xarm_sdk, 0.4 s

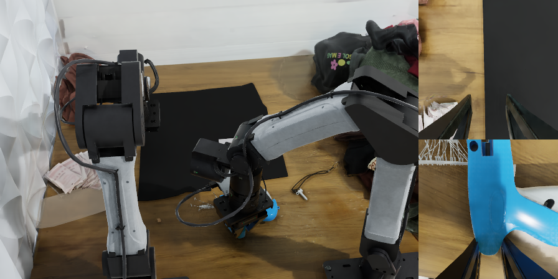R 127 15 34, 0 1 -100, 37 -93 -1, 28. L 421 213 69, 47 -3 -88, -5 -100 0, 44. Camera -444 143 869, 71 -8 -70, -11 -99 0
right.set_servo_cartesian([127.0, 15.2, 34.4, -179.5, -0.3, 21.8])
right.set_gripper_position(242)
left.set_servo_cartesian([421.3, 212.6, 68.6, 179.7, -28.2, -2.9])
left.set_gripper_position(381)

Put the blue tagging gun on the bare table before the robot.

right.set_servo_cartesian([124.5, 10.6, 21.7, -180.6, 0.3, 21.2])
right.set_gripper_position(101)
left.set_servo_cartesian([421.3, 212.6, 68.4, 179.7, -28.2, -2.9])
left.set_gripper_position(377)
